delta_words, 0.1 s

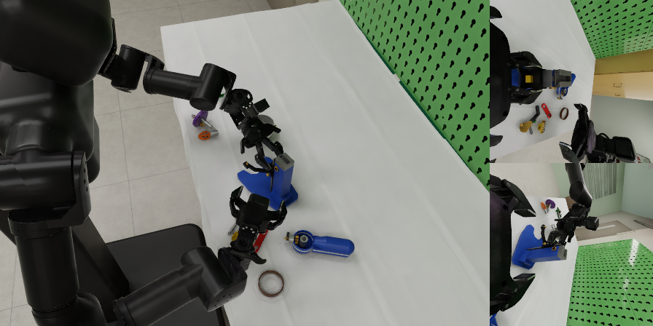R 50 884 588, 28 20 94, 94 14 -31, 105. L 89 918 715, 53 48 -70, -80 2 -60, 43. Camera 1050, 0 79 61, 100 0 0

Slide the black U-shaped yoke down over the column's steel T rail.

R right 0 L left 2 down 28 near 1 tipleft 1 close 12
